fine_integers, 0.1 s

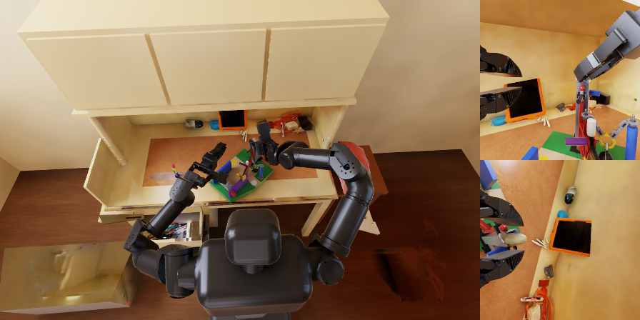R 632 -72 221, 77 25 -59, 31 -95 0, 40. L 605 94 222, 84 -52 -14, -12 8 -99, 16. Camera -165 36 1249, 55 -2 -83, -5 -100 -1
63166,-7165,22123,-26531,-4235,-13431,3958,60536,9416,22215,-9650,17343,-15015,1648

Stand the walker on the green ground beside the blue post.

63190,-7178,22316,-26513,-4221,-13465,3934,60536,9416,22217,-9665,17359,-15012,1750
